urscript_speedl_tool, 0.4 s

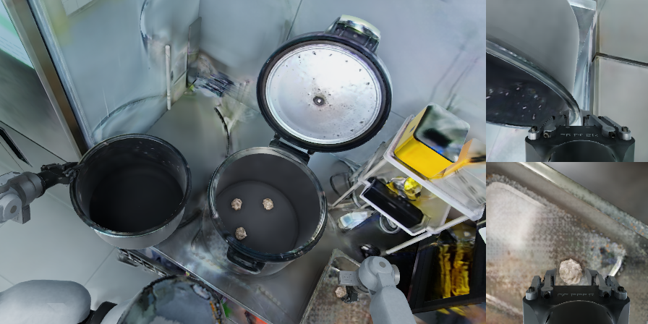R 599 1176 187, 10 100 -1, 6 0 100, 49. L -344 974 511, 32 61 72, -94 12 32, 18. Camera 1196, 16 85 51, 98 -19 0

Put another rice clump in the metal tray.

speedl(in_tool([0.002, 0.002, -0.029, 0.00, 0.00, 0.00]), a=5) # right
rq_move(129) # right
speedl(in_tool([0.000, 0.000, 0.000, 0.00, 0.00, 0.00]), a=5) # left
rq_move(255) # left
